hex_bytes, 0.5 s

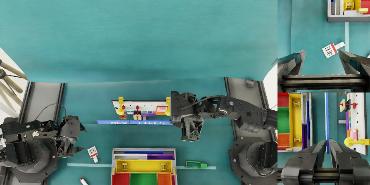R 102 749 239, -55 83 6, 3 -4 100, 3. L -238 889 209, 58 82 1, -1 1 -100, 61. Camera 1031, -2 91 42, 100 2 0

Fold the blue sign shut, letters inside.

6C75EDAA783F7F0814FFF800800800800800800000
